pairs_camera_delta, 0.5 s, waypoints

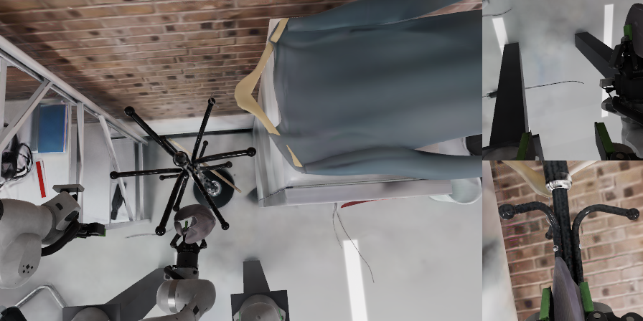R -191 244 1246, 1 -85 53, -100 -4 -5, 26. L -433 214 963, 19 31 93, 98 -13 -16, 56. Camera 2419, 0 -15 -99

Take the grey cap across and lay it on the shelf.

R: position x=-88 y=+89 z=-48 rotation rx=-0.8 ry=+5.6 rz=-7.0 grip=-26 | L: position x=+33 y=+15 z=+65 rotation rx=-23.1 ry=+4.7 rz=-0.5 grip=+1
